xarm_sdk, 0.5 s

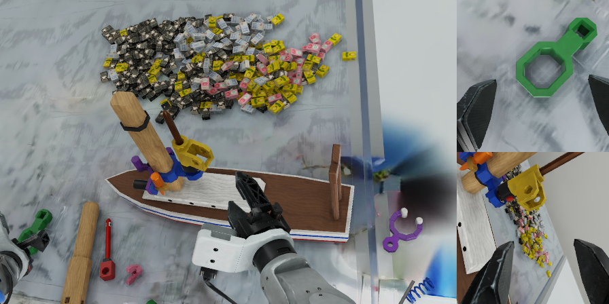R 292 -50 177, 83 54 -15, 39 -35 85, 47. L 259 375 13, 58 39 -72, 55 -83 0, 73. Camera 0 -198 717, 53 25 -81, 14 -97 -21
right.set_servo_cartesian([291.7, -49.9, 176.7, 100.2, -30.1, 118.2])
right.set_gripper_position(490)
left.set_servo_cartesian([259.3, 375.3, 12.7, -180.0, -44.3, 33.6])
left.set_gripper_position(754)

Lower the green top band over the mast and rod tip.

right.set_servo_cartesian([291.8, -49.9, 176.6, 100.3, -30.0, 118.1])
right.set_gripper_position(501)
left.set_servo_cartesian([266.1, 378.7, 4.4, -179.6, -44.4, 32.6])
left.set_gripper_position(767)
